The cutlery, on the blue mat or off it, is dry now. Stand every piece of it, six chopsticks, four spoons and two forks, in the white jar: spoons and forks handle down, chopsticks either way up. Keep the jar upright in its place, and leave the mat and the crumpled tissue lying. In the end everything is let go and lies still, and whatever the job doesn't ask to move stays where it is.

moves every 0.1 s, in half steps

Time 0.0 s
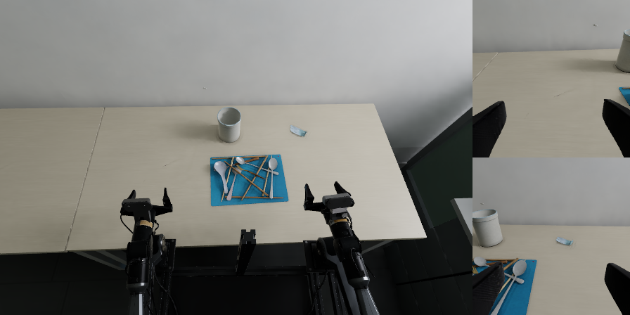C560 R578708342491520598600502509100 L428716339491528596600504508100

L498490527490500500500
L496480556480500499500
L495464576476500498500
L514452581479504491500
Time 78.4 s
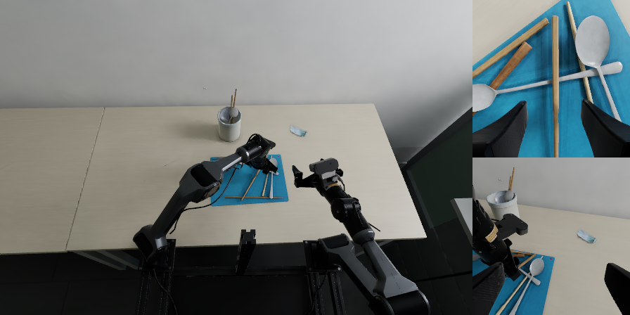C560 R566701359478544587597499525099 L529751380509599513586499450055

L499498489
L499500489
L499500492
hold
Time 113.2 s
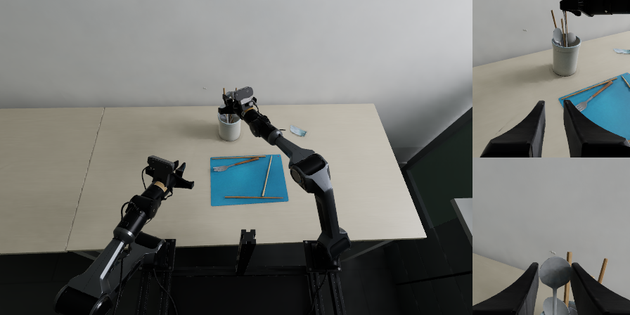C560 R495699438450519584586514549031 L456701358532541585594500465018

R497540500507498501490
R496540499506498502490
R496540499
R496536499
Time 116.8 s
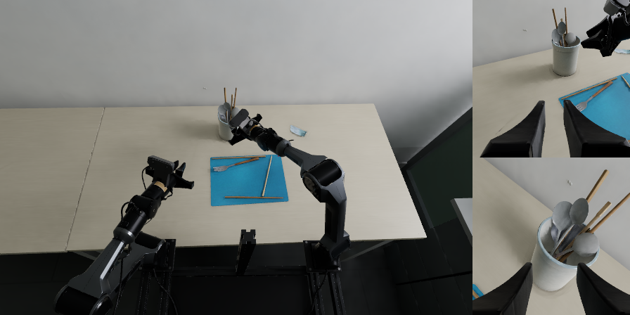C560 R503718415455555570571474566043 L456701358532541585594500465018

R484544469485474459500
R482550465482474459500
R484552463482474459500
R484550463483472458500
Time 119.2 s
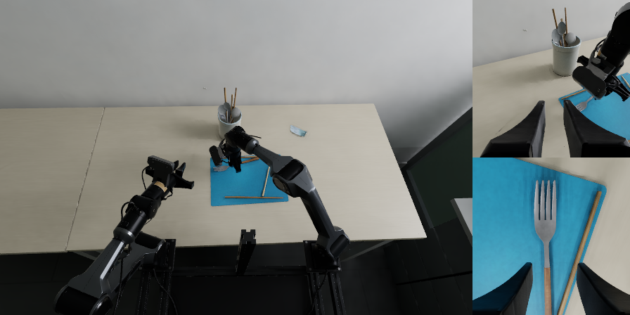C560 R500752389495599513472486595043 L456701358532541585594500465018

R503510484492496494500
R503504487494498495500
R503498490495498496500
R502498488495498496500
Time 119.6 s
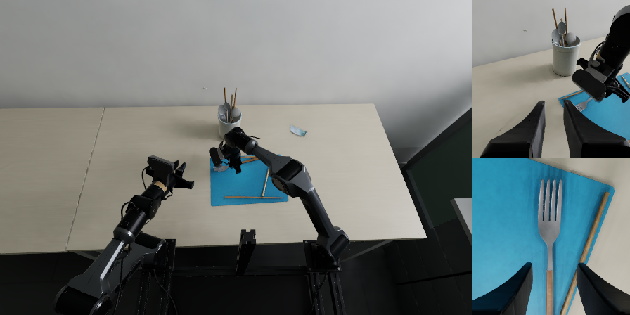C560 R500753389496599512470487595043 L456701358532541585594500465018

R503498490495500496500
R502498488495500496500
R502498491
R499500494
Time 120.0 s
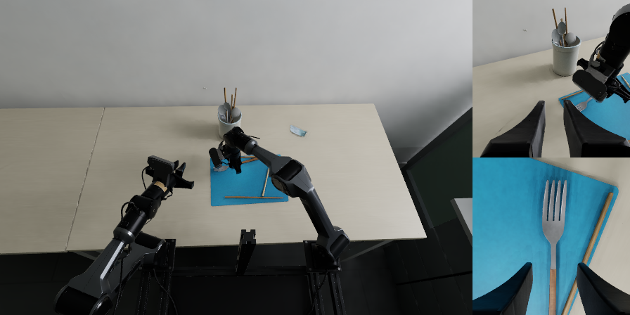C560 R500752388497599510470489595043 L456701358532541585594500465018

hold
hold
hold
hold
hold
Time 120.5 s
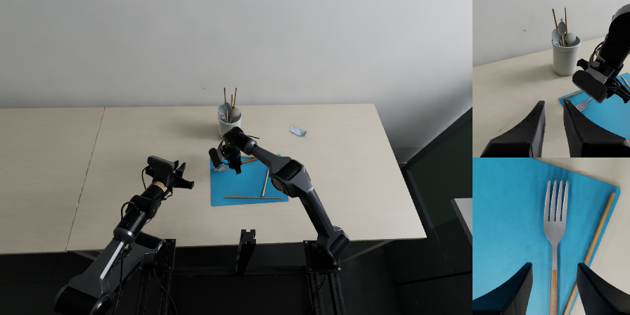C560 R500753388498599510470490595043 L456701358532541585594500465018

R500512503500500500479
R499520504500500500479
R499522504500500500489
R498522506
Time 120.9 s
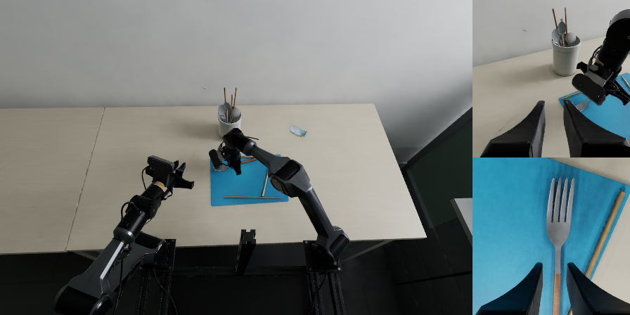C560 R500755387499600508469492595023 L456701358532541585594500465018

R498520506
R496518507
R495518509
R498520509
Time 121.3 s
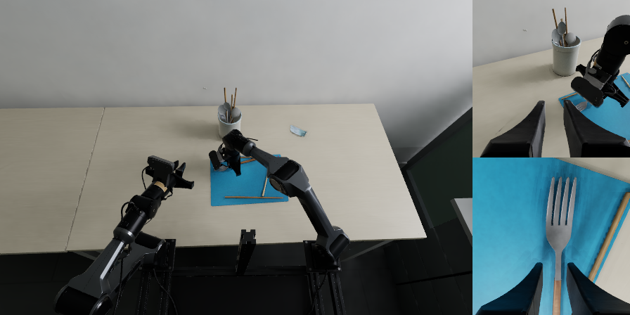C560 R500758387499600508469492595023 L456701358532541585594500465018

R499518507
R501512506
R501508506
R501506506
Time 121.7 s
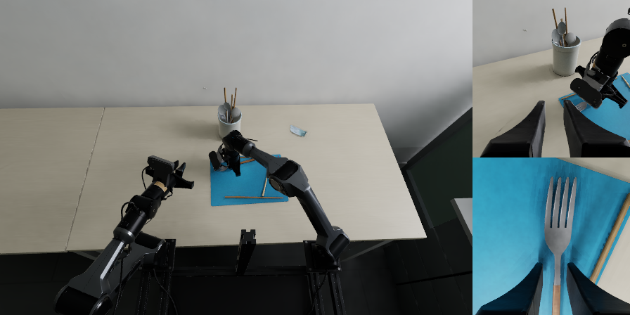C560 R500759388499600509469491595023 L456701358532541585594500465018

R502506504
R502504504
R502504504
hold
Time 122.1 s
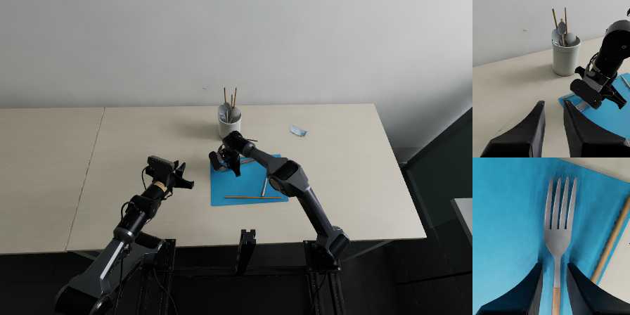C560 R500760388498600509469491595023 L456701358532541585594500465018

hold
hold
R500500500500500500477
R500498500500500500477
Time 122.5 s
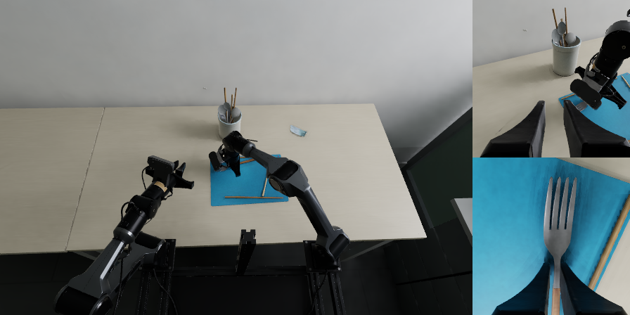C560 R500760388498600509469491595007 L456701358532541585594500465018

R500498500500500500490
R500498500500500500495
R500478500500500500495
R500460500500500500495
R500418500505500504495
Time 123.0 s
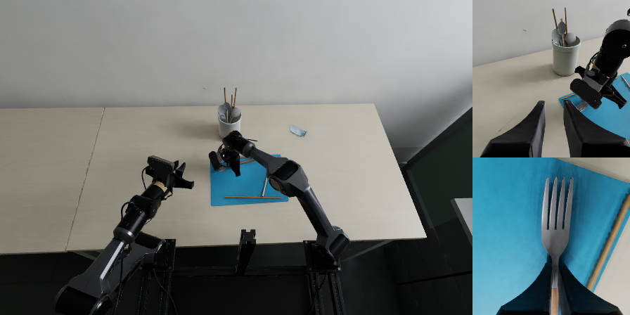C560 R500758388498600509469491595005 L456701358532541585594500465018

R497378503511500509495
R497396503511500509495
R499436502506500505495
R500474500
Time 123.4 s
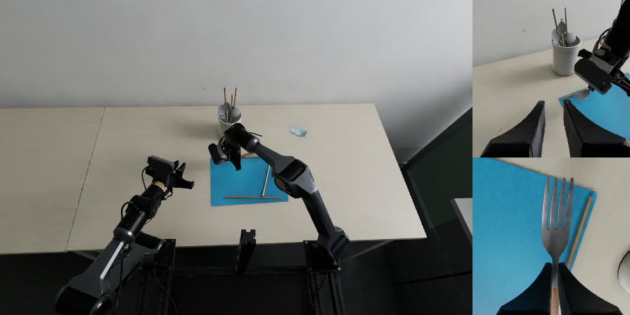C560 R499745389494599514470484594005 L456701358532541585594500465018

R504490498
R503490500
R501490498
R500490500
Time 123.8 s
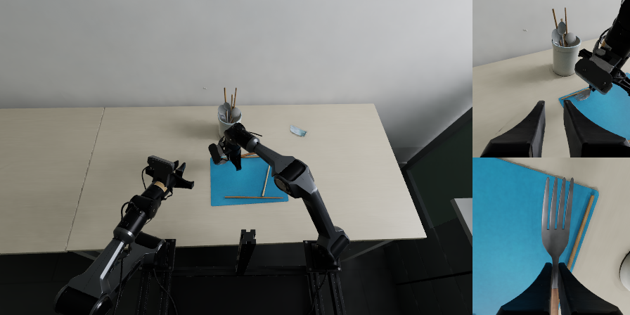C560 R499745388494599514470485594005 L456701358532541585594500465018

R500492500
R500494500
hold
hold
hold
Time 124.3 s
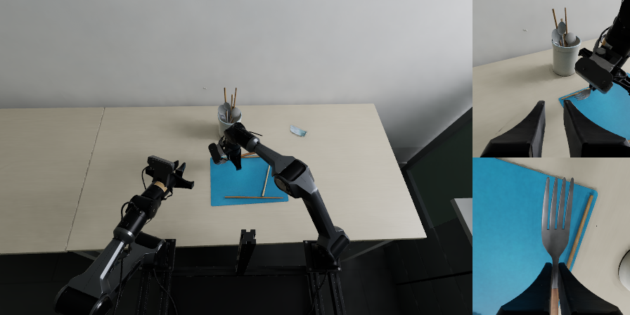C560 R499744388494599514470485594005 L456701358532541585594500465018

hold
hold
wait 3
R499470507505512509495
R497440513512522517495
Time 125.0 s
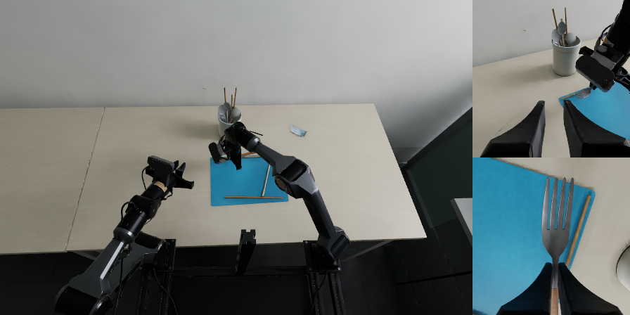C560 R499741388493599515472484595005 L456701358532541585594500465018

R494432523515532525495
R491440534519536531495
R491456542517536532495
R493464543515536533495
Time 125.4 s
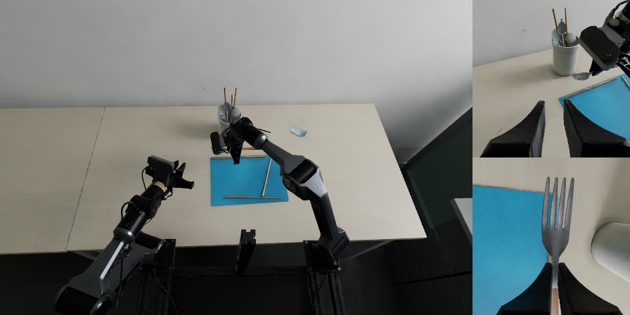C560 R499731393483595527492472596005 L456701358532541585594500465018

R493464546513536534495
R493462546515536535495
R493458543514536537495
R493456543515536538495
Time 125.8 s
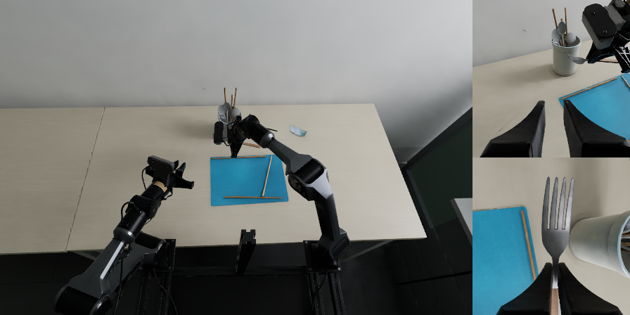C560 R498725400474589538515465592005 L456701358532541585594500465018

R496454543514534540495
R497454544514534540495
R500452544513532541495
R500450544513532541495
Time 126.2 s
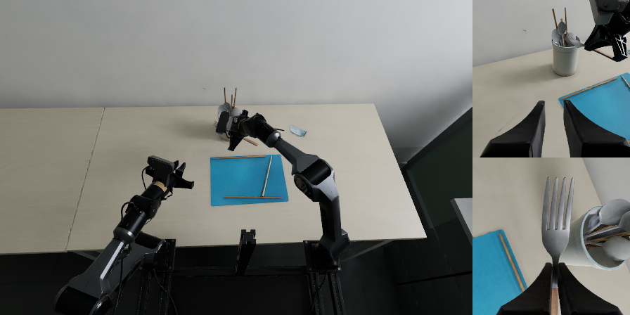C560 R499718406466580550538464585005 L456701358532541585594500465018

R501446542511532543495
R503444541511530543495
R507442539512530546495
R507442539512528546495
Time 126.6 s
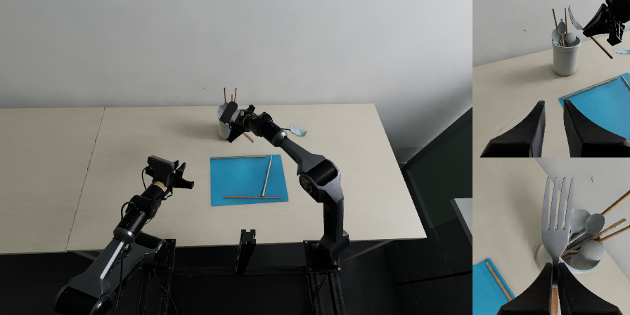C560 R500709412459569560558469575005 L456701358532541585594500465018

R509440539512528546495
R508438538513528547495
R511438537512526549495
R511438537512524549495
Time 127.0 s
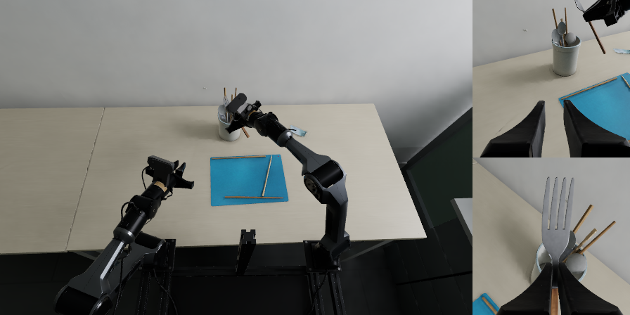C560 R501701417454555570574480564005 L456701358532541585594500465018

R512438539513522547495
R511438537512522549495
R507440542513520550495
R504442545512518551495
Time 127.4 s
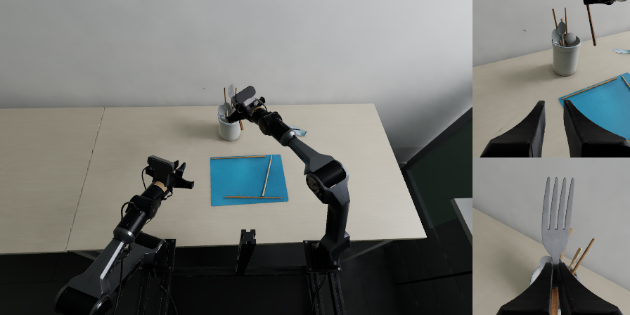C560 R502693422452542577583494555005 L456701358532541585594500465018

R487462560512516551495
R472484575511514550495
R475498562509508536495
R480530543507504524495
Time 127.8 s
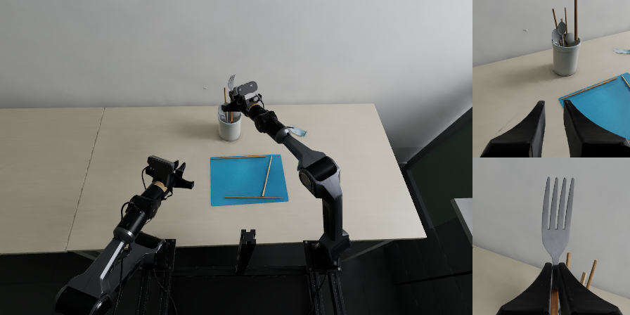C560 R499690432450526583587514548005 L456701358532541585594500465018

R483554530507500514495
R484562529507500511495
R490576518505500507495
R495586509
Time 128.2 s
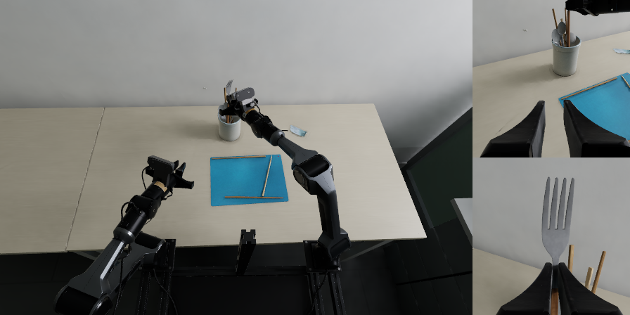C560 R496700435449523583586516548005 L456701358532541585594500465018

R499584504
R500562503
R500550503
R500542503505500504495
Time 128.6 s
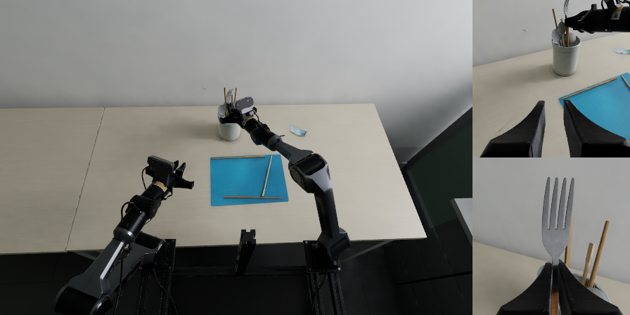C560 R496711434449523583586516548005 L456701358532541585594500465018

R500538503505500504495
R499538502
R500534503
R502528501
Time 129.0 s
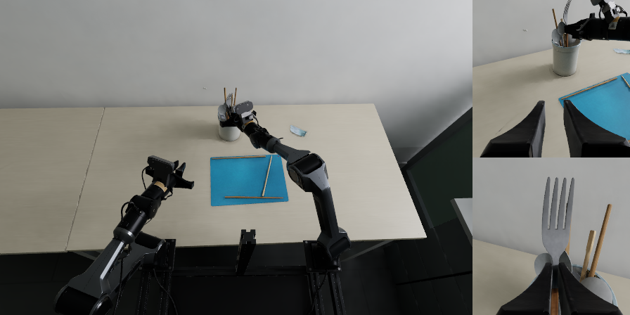C560 R496716434449523583586516549005 L456701358532541585594500465018

R502524501
R502524501
R500524503
R502524501
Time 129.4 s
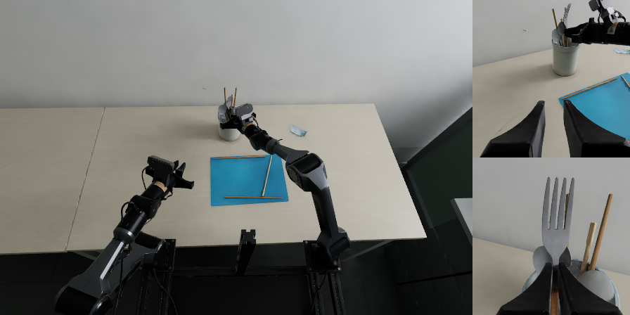C560 R496719434449522583586516549005 L456701358532541585594500465018

R502518501
R502512501
R500510503
R500510503
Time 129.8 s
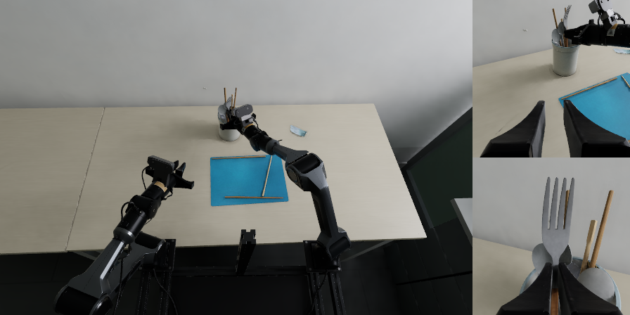C560 R496720434449522583586516549005 L456701358532541585594500465018

R502510501
R500506500
R502504501
hold
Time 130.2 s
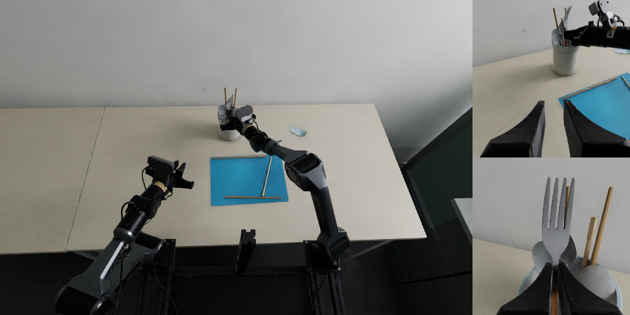C560 R496720434449521583586517549005 L456701358532541585594500465018

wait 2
R500502500500500500523
R500500500500500500523
R509496486500500500516
R517490473
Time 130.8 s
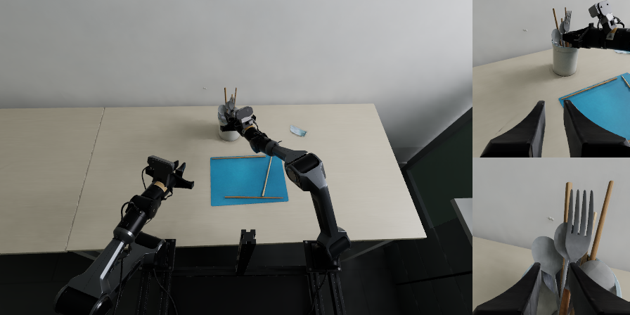C560 R496722434449521583586516549027 L456701358532541585594500465018

R529482452490502500500
R537470440483502499500
R542472433470504496500
R543484432458506494500
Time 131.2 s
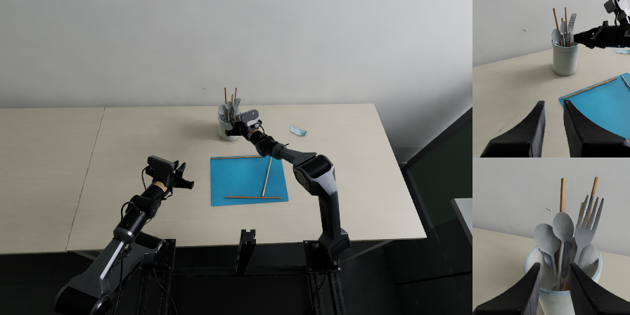C560 R502720425450529582587518547027 L456701358532541585594500465018

R546510437451508493500
R547528443449510492500
R550542448448512491500
R554550454449514489500
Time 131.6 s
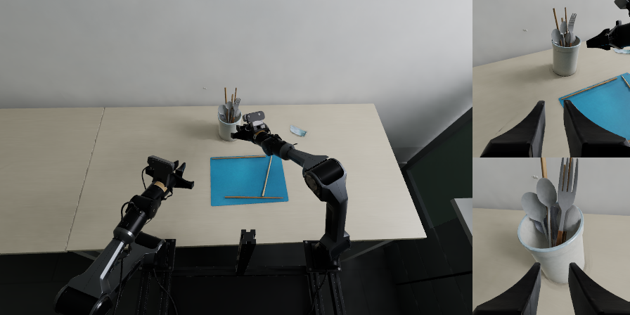C560 R510724415457554572590525535027 L456701358532541585594500465018

R555552455450516488500
R555550455450518488500
R557548453450518488500
R557544453452518486500
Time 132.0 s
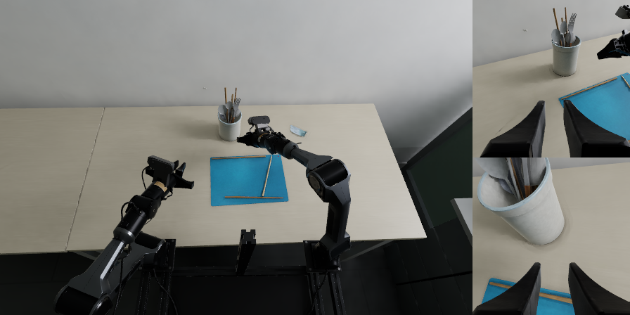C560 R519734408468575558595525520027 L456701358532541585594500465018

R557538453453520488500
R555532452455522489500
R555528452456524490500
R555524449456524490500
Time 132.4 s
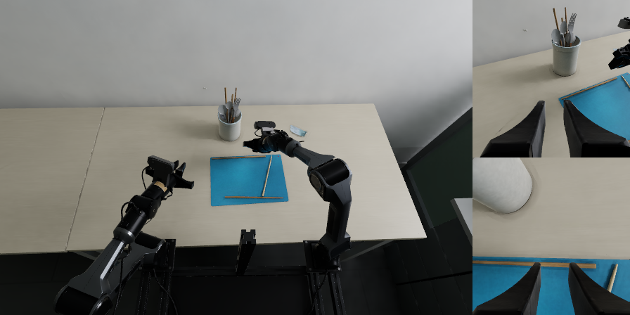C560 R528741400480589541598521503027 L456701358532541585594500465018

R553520448456524487500
R553520445456524487500
R550520445457524486500
R546520447460522485500
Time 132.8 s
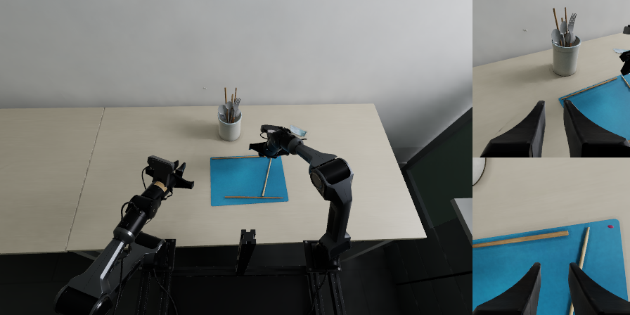C560 R536744392490597522598513488027 L456701358532541585594500465018

R536516457466518488500
R525520469474514491500
R518522478478512492500
R514522483482510493500
